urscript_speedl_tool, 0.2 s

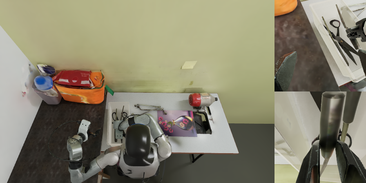R -105 1019 384, 1 94 35, -100 1 1, 18. L -260 869 312, 33 60 73, 93 -5 -37, 82. Camera 1124, 1 83 56, 100 -1 0

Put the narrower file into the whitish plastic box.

speedl(in_tool([0.017, 0.000, 0.047, 0.00, 0.00, 0.00]), a=5) # right
rq_move(255) # right
speedl(in_tool([0.000, 0.000, 0.000, 0.00, 0.00, 0.00]), a=5) # left
rq_move(0) # left
